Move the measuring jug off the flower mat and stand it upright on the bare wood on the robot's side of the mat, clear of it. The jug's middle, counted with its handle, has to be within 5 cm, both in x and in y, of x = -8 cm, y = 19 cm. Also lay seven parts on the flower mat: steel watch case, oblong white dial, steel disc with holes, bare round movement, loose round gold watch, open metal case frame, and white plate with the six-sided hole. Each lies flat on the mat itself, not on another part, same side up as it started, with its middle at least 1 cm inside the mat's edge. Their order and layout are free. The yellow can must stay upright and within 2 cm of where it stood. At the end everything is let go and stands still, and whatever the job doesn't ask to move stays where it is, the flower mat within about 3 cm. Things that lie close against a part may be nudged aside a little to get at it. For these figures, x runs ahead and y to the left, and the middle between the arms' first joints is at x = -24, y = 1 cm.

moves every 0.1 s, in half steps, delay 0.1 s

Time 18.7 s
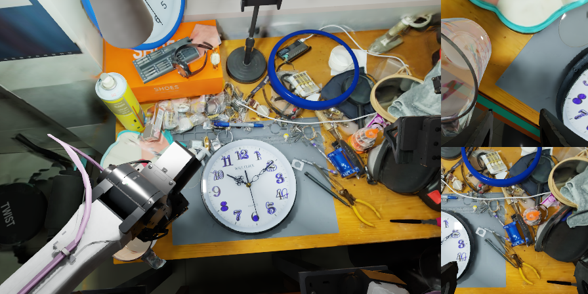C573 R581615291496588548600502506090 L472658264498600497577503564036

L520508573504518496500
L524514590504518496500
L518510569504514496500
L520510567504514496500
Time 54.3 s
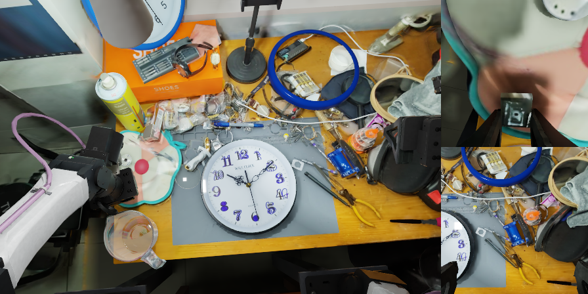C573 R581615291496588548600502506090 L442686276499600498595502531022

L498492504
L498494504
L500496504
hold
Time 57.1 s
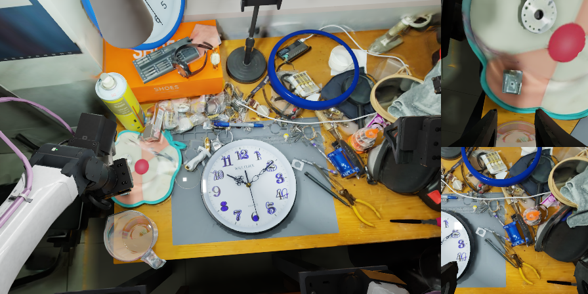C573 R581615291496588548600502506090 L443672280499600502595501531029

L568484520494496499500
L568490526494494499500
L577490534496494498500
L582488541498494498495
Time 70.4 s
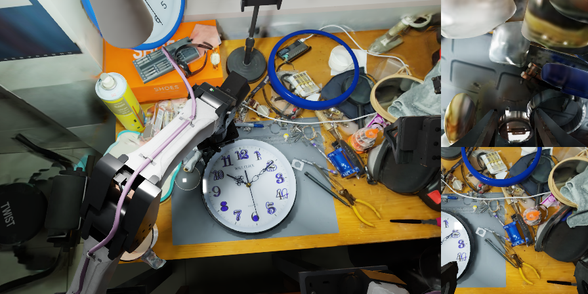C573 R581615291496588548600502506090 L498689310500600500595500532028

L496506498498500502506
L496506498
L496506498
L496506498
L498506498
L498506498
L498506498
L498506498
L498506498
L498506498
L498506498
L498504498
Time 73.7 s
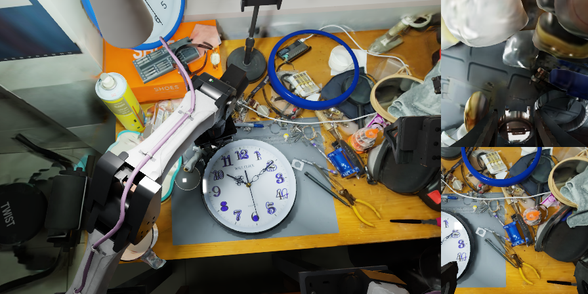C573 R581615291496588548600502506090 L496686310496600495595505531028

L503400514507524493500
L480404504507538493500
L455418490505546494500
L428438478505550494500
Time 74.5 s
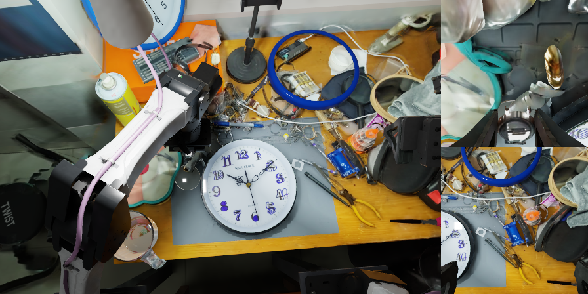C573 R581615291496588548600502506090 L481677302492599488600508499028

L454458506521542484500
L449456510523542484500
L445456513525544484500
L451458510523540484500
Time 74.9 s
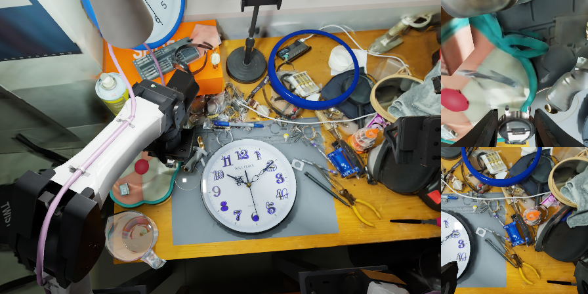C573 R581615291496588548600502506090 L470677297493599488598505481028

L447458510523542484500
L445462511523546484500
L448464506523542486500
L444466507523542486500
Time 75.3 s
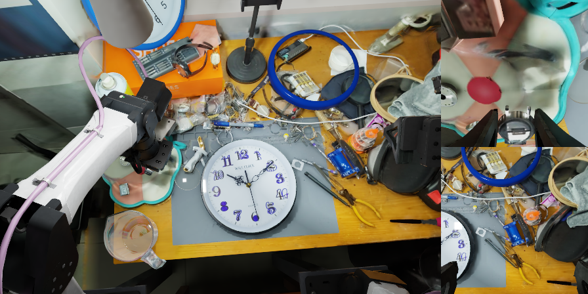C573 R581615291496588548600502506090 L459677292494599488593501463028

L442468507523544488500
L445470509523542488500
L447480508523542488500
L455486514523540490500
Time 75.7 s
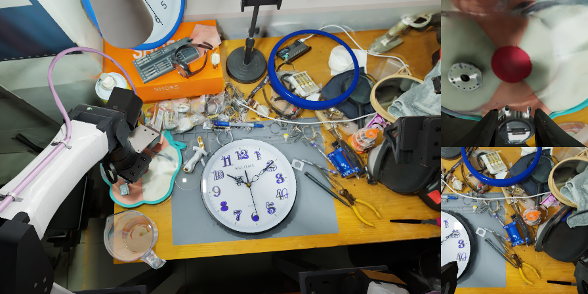C573 R581615291496588548600502506090 L448678288495599488585498448028

L461490513523536490500
L472494522525526492500
L482494530525518492500
L491494533525512492500
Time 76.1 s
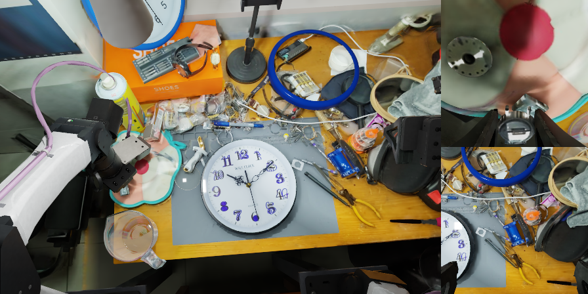C573 R581615291496588548600502506090 L440682284496599488577495436028

L495490537525508492500
L497488534523504492500
L501488534524502494500
L503490534522502494500
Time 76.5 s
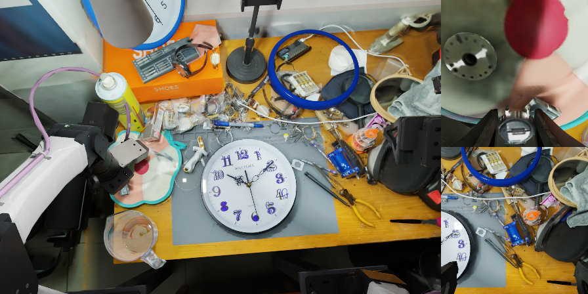C573 R581615291496588548600502506090 L439684284496599490575496434028

L505494532520500494500
L505494532520500494500
L504492530518500495500
L504490528518500495500
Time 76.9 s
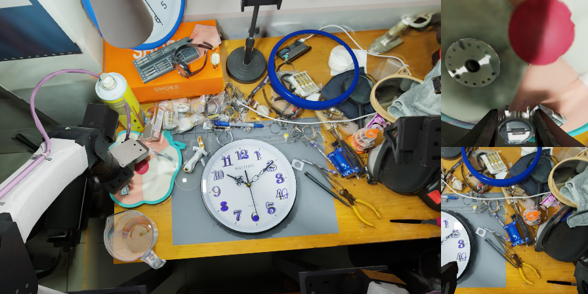C573 R581615291496588548600502506090 L439686285496600492574497433028

L504488528516500495500
L504486526516500495500
L504486526516500495500
L504486526516500495500
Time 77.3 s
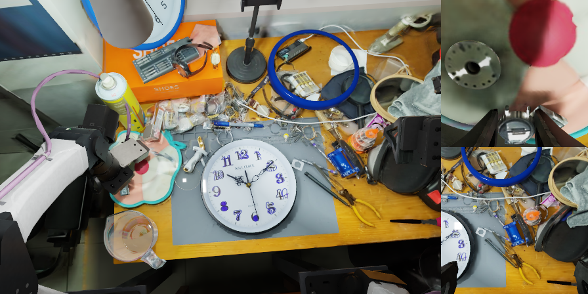C573 R581615291496588548600502506090 L439686285496600493574498433028

L504486524514500495500
L504486520512500495500
L503486514510500495500
L504486506506500498500
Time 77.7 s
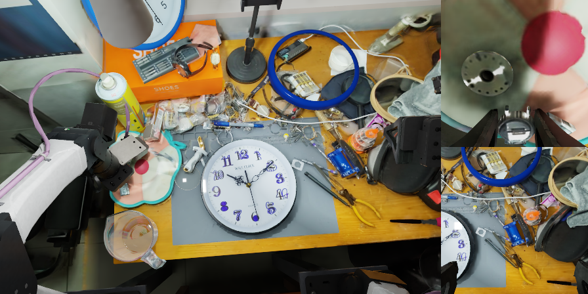C573 R581615291496588548600502506090 L438686287497600497574500433028

L504490502
L504496498
L504500498
L504500498
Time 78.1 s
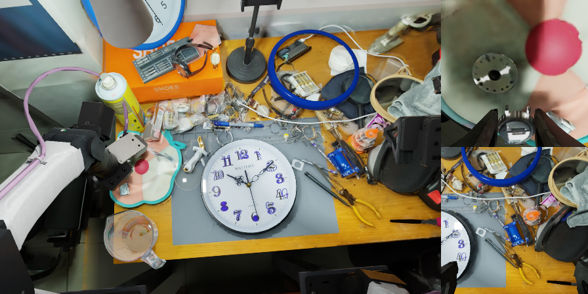C573 R581615291496588548600502506090 L438684288498600500574502433028

L502500498
hold
L500506498
L502510498
R488520503492508503460 L500516498
R476538506484518505460 L500520498
R465562509472526506468 L500520498
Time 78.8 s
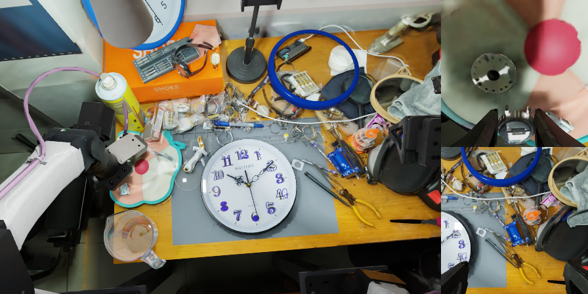C573 R580615291496588547600503504062 L439684288498600500574501433028

R463578513467536509490 L500518498
R465584511462542507494 L500516498498500500514
R467584509462546507500 L500516498498500500507
R466580507464546507500 L500516498
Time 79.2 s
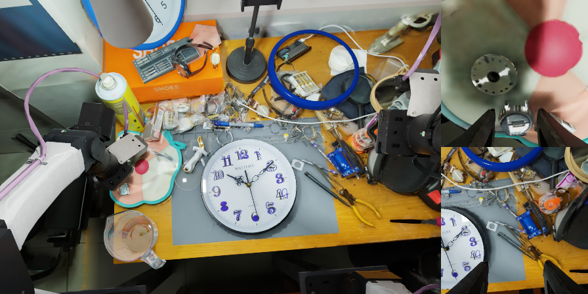C573 R572626294496594533599507492042 L439685288498600500574502433035

R466582503462546507500 L500516496
R464582501462546507500 L500500496
R462582499460546505500 L500480498
R462582497460544505500 L500456500498496500500
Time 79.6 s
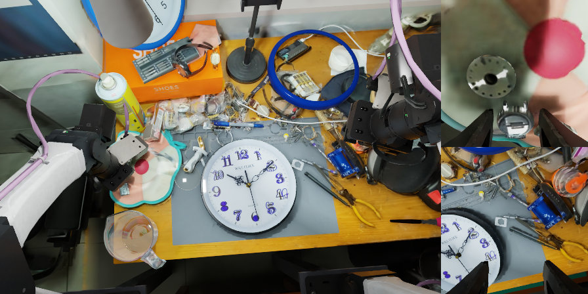C573 R565638297496599516595508471041 L439686288498600499574501433035

R460580497460544507500 L498436500500492500500
R462574497462542507500 L484414499502484500500
R464568497467540509500 L469402493504478500500
R470548497474532506500 L467416489502480500500
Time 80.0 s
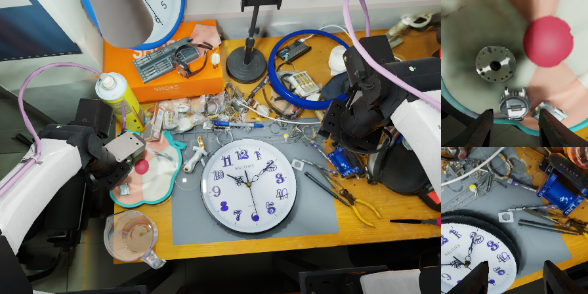C573 R560652298495600498588503452041 L438680288498600498576500436035

R476538498484522505500 L454424482500478500500
R480538496490514503500 L446430474498478500500
R480544496492510503500 L435426471498476500500
R485542489490506501500 L452436480502482500500
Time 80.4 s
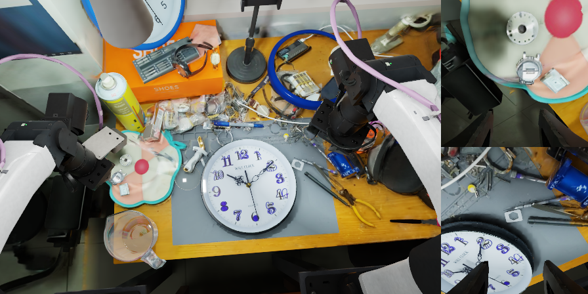C573 R556657299491599492582503442041 L431670286498600498583500445035

R489548489490504499500 L454434480502484500500
R491550489492502499500 L450434476500484500500
R491558485492502499500 L436424475502480500500
R493548487492502499500 L450436480502486502500
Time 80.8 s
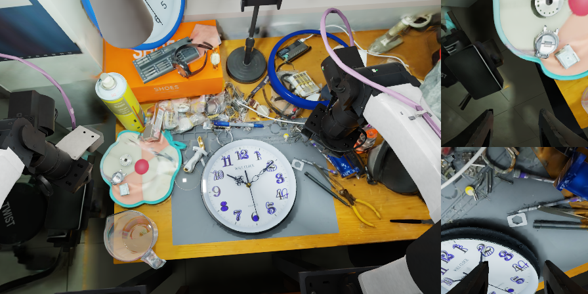C573 R555663298491599491580502441041 L422663283499600497589500454035

R493548489494500499500 L456438478502488500500
R495544490 L460442475500490500500
R495546484494500499500 L456440478500488500500
R495544484492500499500 L458442479502488502500
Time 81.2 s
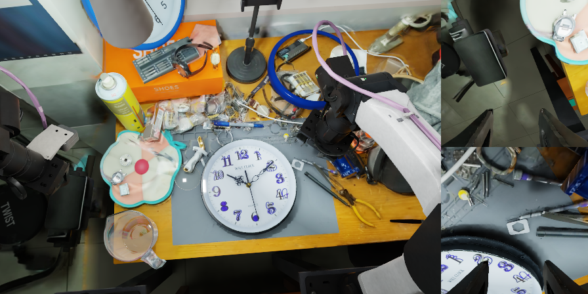C573 R554669298490599491580503440041 L414656281500600497593499462035

R495538486492500499500 L470448480502492502500
R495536486494500499500 L476456482502494502500
R497534484492500497500 L479458484
R497532482492500497500 L481460488504496502500
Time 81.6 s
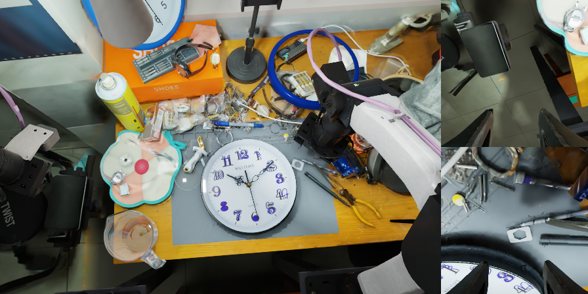C573 R554674298490599492580503440041 L409652279500600497595499468035

R499530484492500497500 L483462489
R499530482492500497500 L483464489504496502500
R499530482492500499500 L483464489
R498528480492500499500 L485464491504496502500
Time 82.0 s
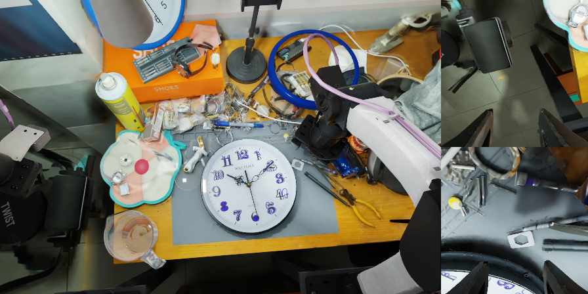C573 R553677298490599492580503440041 L407650278500600497595499470035

R500524480492500497500 L489468493
R500518482492500497500 L494472495
R500514482492500497500 L498478494
R500514482490498497500 L498478496
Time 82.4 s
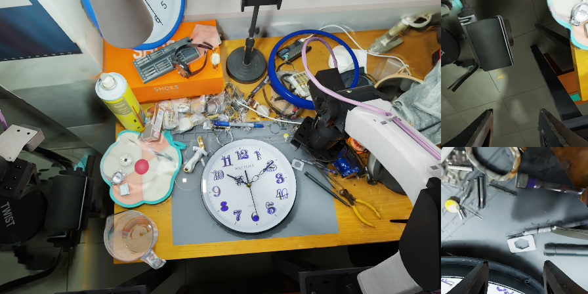C573 R553678298490599493580504440041 L406648278500600497596499471035

R500514480490498497500 L498478496
R500514480490498497500 L496478496
R500510482490500499500 L496480496
R503506484492500499500 L498486498
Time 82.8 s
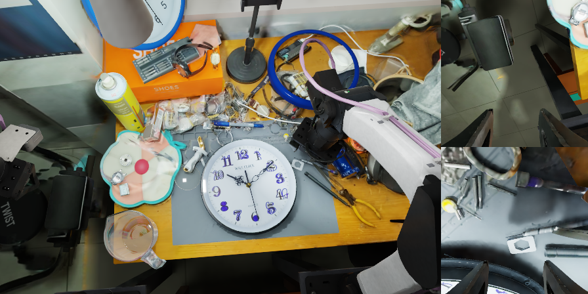C573 R553679297490599491580502440041 L405647277500600497596499471035

R503502488 L500492498
R501500490
R501500494
hold
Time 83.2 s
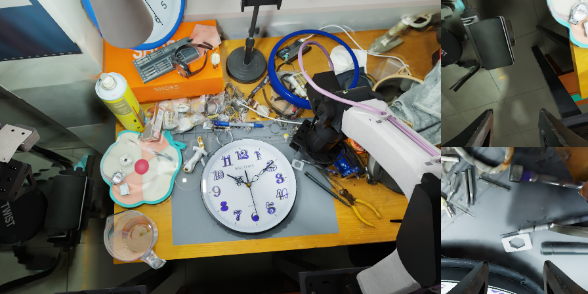C573 R553680296491599488580500440041 L405645277500600498596500471035

hold
hold
hold
R498514498
R496526496500498500500
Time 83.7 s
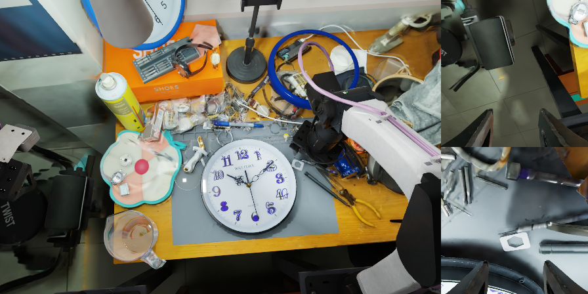C573 R553680295491599488580500440041 L405645277500600498596500471035

R496526498
R493526507504492502500
R493524513508488501500
R493520513508488501500
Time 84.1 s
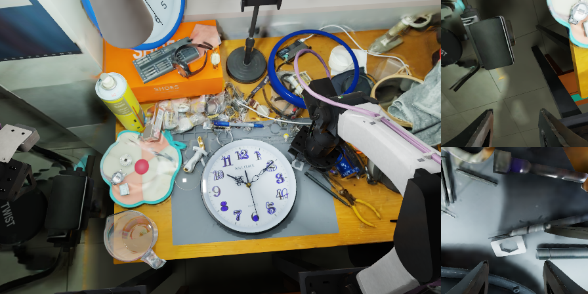C573 R553684293492599485581498441041 L405645277500600498596500471035

R495520512506488501500
R495518512506490501500
R497514512506492501500
R497514510506494501500
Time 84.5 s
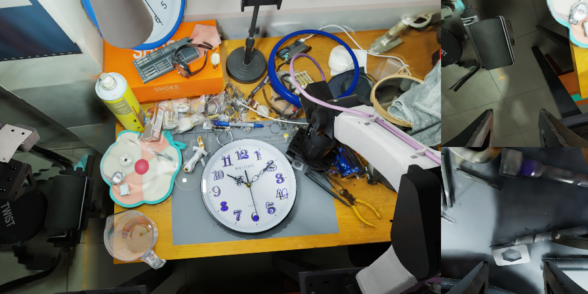C573 R552687293492599485583498444041 L405645277500600498596500471035

R497514510506496501500
R497518510506496501500
R497520510504496500500
R497514510504496500500
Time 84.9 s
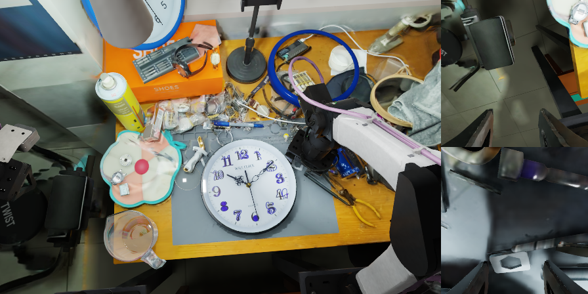C573 R552689293492599486583499444041 L405645277500600498596500471035

R497508510504496502500
R495506510504496502500
R495506510504496502500
R497506510506496501500
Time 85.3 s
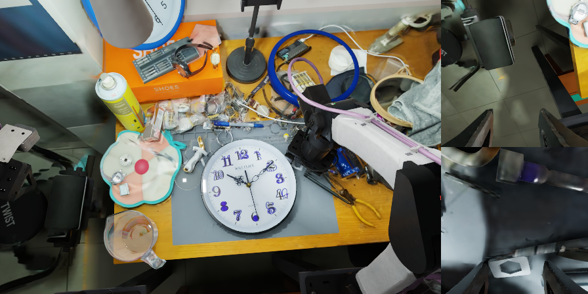C573 R552689293492599485583498444041 L405645277500600498596500471035

R497506510506496501500
R497506510504496502500
R497506510504496502500
R497506510504496502495
R497506510506496501495
R497506510504496500491
R499506508504496500491
R500506506504498500491
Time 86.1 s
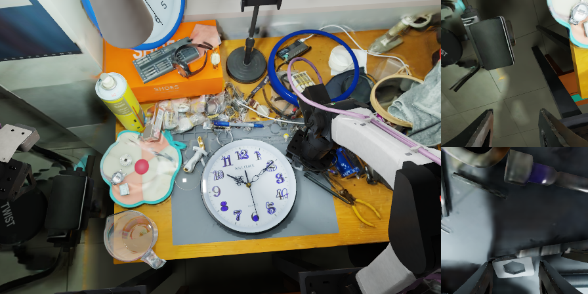C573 R552689293491599486584500445033 L405645277500600498596500471035

R502506504502498498491
R504506504502500498491
R504506504502500498495
R504506502502500498495
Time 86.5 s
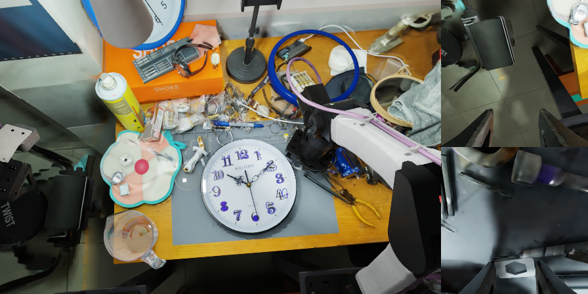C573 R551689294491599487584501446030 L405645277500600498596500471035

R504504502500500498495
R504504502500500498506
R504504502
R504506502
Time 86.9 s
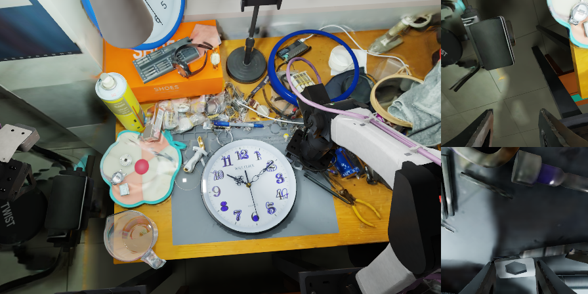C573 R551689294491599487584501446030 L405645277500600498596500471035

R504506502
R504504502
R504504502
R504504502
R504492504
R506478505
R507466507
R507452507
R505434510
R505420508
R500400504504504500500
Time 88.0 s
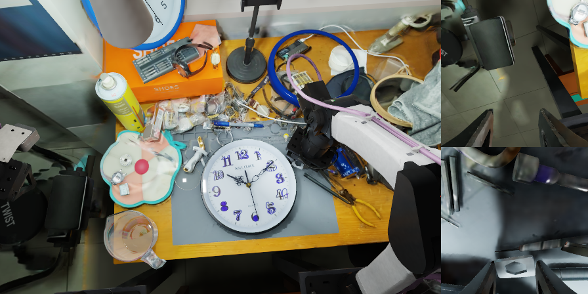C573 R552687294492599486584499446030 L405645277500600498596500471035

R494384500504506500500
R467400493504508500500
R440422483502508500500
R428448474498508500500
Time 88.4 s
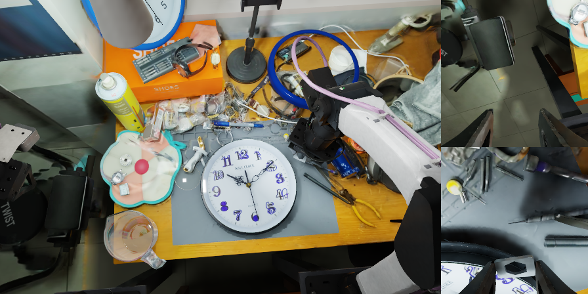C573 R549676296492599488584500446030 L405645277500600498596500471035

R422460476498512500500
R420464485502516502500
R415470487502516502500
R435476489500514502500
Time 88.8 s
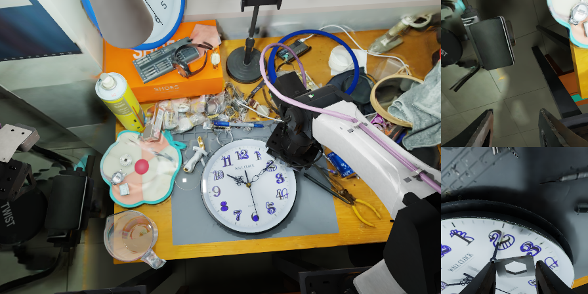C573 R536673292493599488584499446030 L405645277500600498596500471035

R433480492500514502500
R429482490498516502500
R415482489500516502500
R429482490500512504500
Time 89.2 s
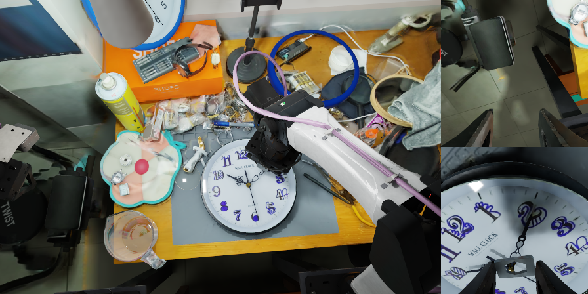C573 R525673290493599488583499444030 L405645277500600498596500471035

R431482490500514504500
R427482492500516504500
R413482495500514504500
R427482492500512502500
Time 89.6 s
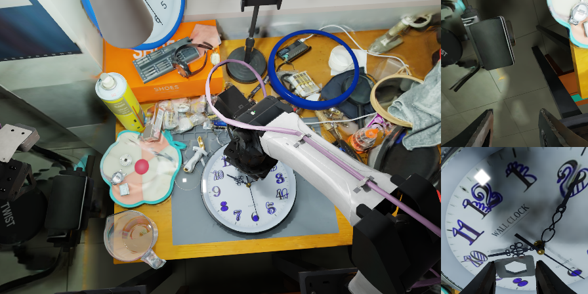C573 R514674288493599488581499442030 L405645277500600498596500471035

R431482490498512502500
R431482488498514502500
R419482487498514502500
R434482483498512500500
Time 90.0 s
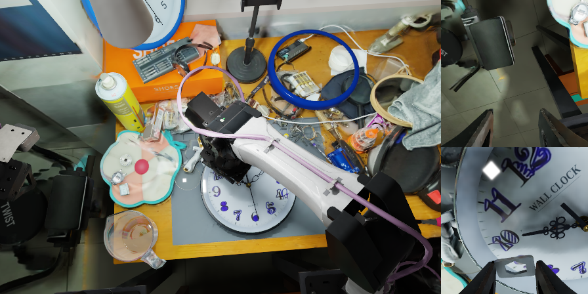C573 R501674286492599489580500440030 L405645277500600498596500471035

R434482483496512500500
R434482483496514498500
R420482485496514500500
R438482481496510500500
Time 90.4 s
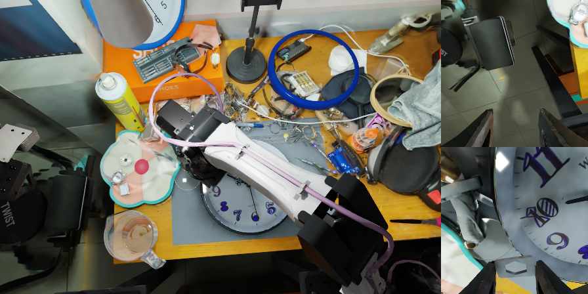C573 R489675285491599490579501438030 L405645277500600498596500471035

R442484479496510498500
R440482481496512498500
R424484482496514498500
R442486481496510498500
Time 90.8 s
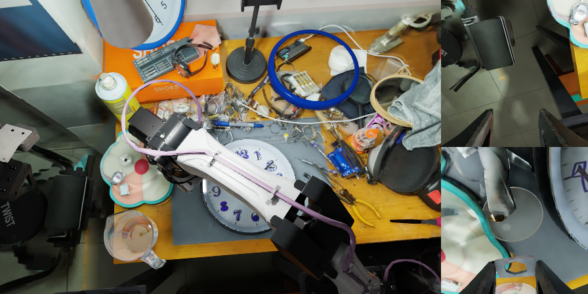C573 R477675283490599490577502437030 L405645277500600498596500471035

R448494476496510496500
R458500479494512495500
R455504486496512496500
R469502485496510496500
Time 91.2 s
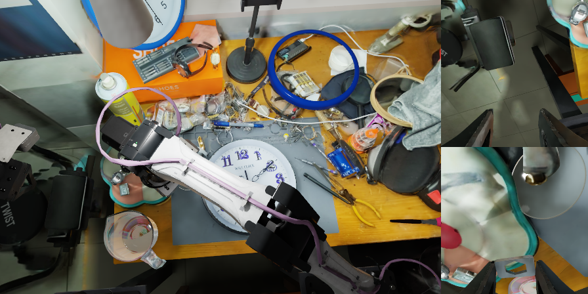C573 R465677281489599491576502435030 L405645277500600498596500471035

R484504481496508494500
R491504487496506496500
R491504493498506498500
R492504495
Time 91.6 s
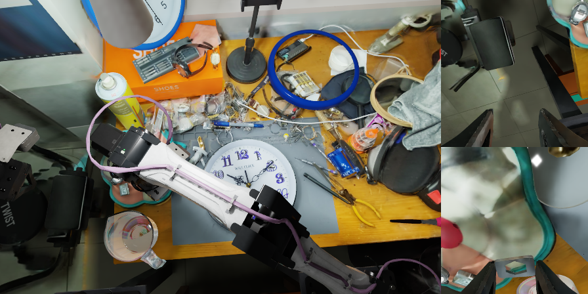C573 R461681279490599490575501434030 L405645277500600498596500471035

R490500495
R490498497
R492498499
R494500499
